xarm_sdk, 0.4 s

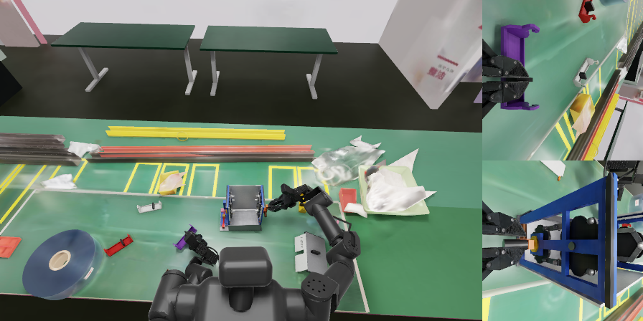R 538 -151 150, -4 71 -71, 100 6 0, 18. L 383 313 71, 61 62 -49, 78 -59 21, 8. Camera -105 0 1324, 64 2 -77, 4 -100 1
right.set_servo_cartesian([538.2, -151.4, 150.1, 179.6, -45.2, 93.7])
right.set_gripper_position(141)
left.set_servo_cartesian([383.4, 313.4, 70.6, 156.4, -57.8, 73.1])
left.set_gripper_position(64)

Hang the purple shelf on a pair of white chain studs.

right.set_servo_cartesian([538.0, -151.3, 150.4, 179.6, -45.2, 93.8])
right.set_gripper_position(75)
left.set_servo_cartesian([376.4, 250.6, 82.0, 154.6, -48.8, 67.9])
left.set_gripper_position(0)
